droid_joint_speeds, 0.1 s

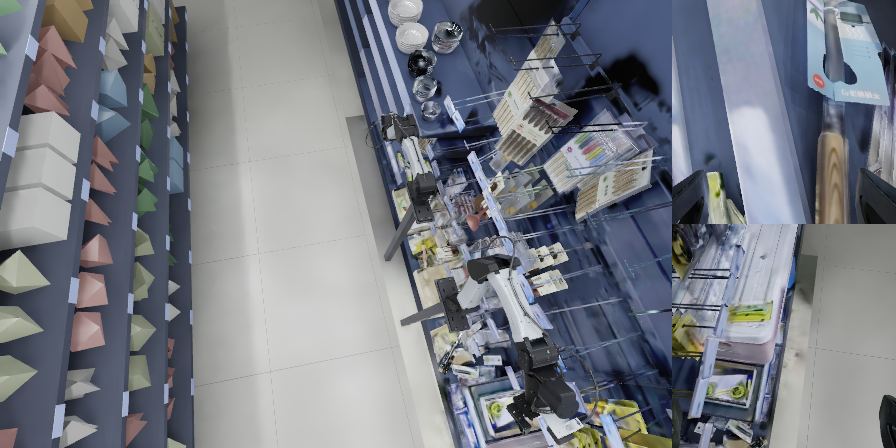R joints -88 72 75 -42 -6 -5, 29 -597 562, 12 -76 -64, -99 -16 0, 98. L joints 91 182 114 23 37 -16, 95 812 35, 59 58 -57, 78 -21 59, 74. Camera -482 -313 1570, 7 36 -93, 98 -18 0

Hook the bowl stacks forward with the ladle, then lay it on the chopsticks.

[0.00, 0.00, 0.00, 0.00, 0.00, 0.00, 0.00, 0.09, -0.08, -0.02, 0.00, 0.00, -0.01, 0.25]
